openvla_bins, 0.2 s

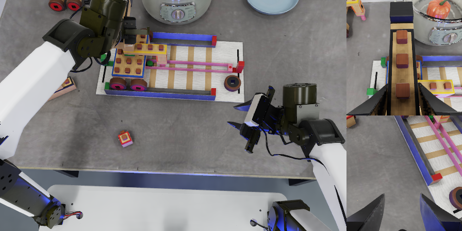R 158 1 706, -63 -10 77, 41 -88 22, 39. L -134 -219 685, 4 -41 91, 100 5 -2, 31. Camera 795, -1 -35 -94

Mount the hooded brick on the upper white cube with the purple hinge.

128 128 128 128 128 128 114 128 129 131 127 128 128 0
